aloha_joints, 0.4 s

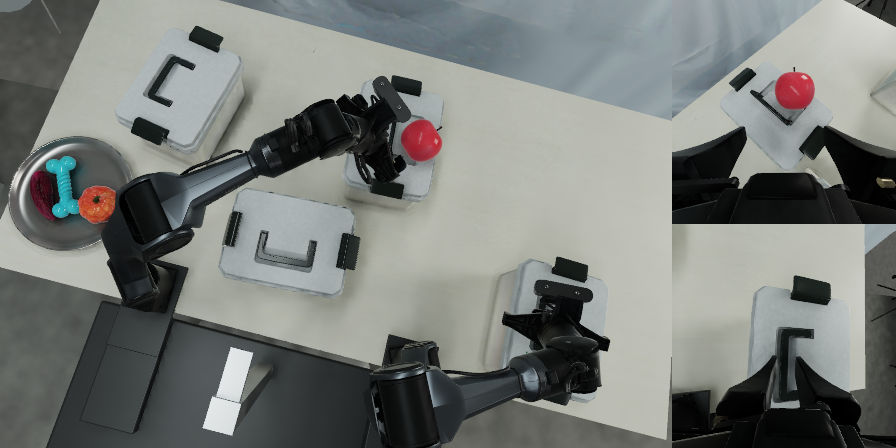R joints -89 64 -42 16 52 -74, 153 -466 174, 37 -23 -90, 2 -97 25, 22. L joints -50 110 -107 2 58 -4, 360 -81 243, 43 -38 -82, -67 -74 -1, 99. Camera 3 -49 981, 24 0 -97, 29 -95 7
[-0.881, 1.922, -1.871, 0.042, 1.006, -0.075, 0.99, -1.547, 1.123, -0.741, 0.272, 0.905, -1.288, 0.22]

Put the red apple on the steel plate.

[-0.920, 2.131, -2.134, 0.050, 1.021, -0.020, 1.00, -1.547, 1.123, -0.741, 0.272, 0.905, -1.288, 0.22]
